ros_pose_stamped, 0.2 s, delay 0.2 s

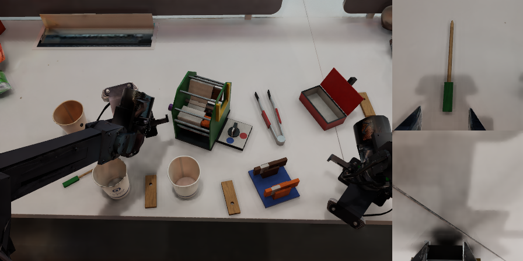R 341 -326 18, 26 -21 -94, 64 77 1, 26. L 470 203 66, 68 20 -70, 29 -96 1, 37. Camera 8 8 711, 57 5 -82, 4 -100 -4
right_pose: {position: {x: 0.3414, y: -0.3259, z: 0.0182}, orientation: {x: 0.337, y: 0.926, z: -0.056, w: 0.162}}
right_gripper: {position: 0.0257}
left_pose: {position: {x: 0.4698, y: 0.2032, z: 0.0664}, orientation: {x: -0.912, y: -0.139, z: -0.381, w: 0.052}}
left_gripper: {position: 0.0371}

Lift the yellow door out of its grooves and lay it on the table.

right_pose: {position: {x: 0.3423, y: -0.3258, z: 0.0164}, orientation: {x: 0.337, y: 0.926, z: -0.055, w: 0.163}}
right_gripper: {position: 0.0420}
left_pose: {position: {x: 0.4697, y: 0.2031, z: 0.0664}, orientation: {x: -0.913, y: -0.139, z: -0.381, w: 0.052}}
left_gripper: {position: 0.0381}
